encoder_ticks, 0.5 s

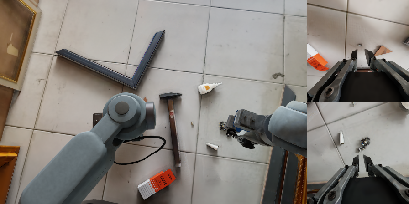R joints -11 41 -76 87 27 -40 -23, 326 -261 47, 0 1 -100, 98 -19 0, 15. L joints 65 -83 -1 -88 -101 -41 -80, 290 73 45, -1 0 -100, 98 21 -1, 22. Camera 248 0 737, 20 6 -98, 17 -99 -2
1925,2517,1178,3033,2350,1597,1788,15,2784,1099,2040,1047,901,1581,1143,22

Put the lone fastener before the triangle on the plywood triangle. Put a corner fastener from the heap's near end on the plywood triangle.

1911,2537,1178,3008,2350,1606,1796,14,2785,1106,2041,1064,885,1613,1167,20
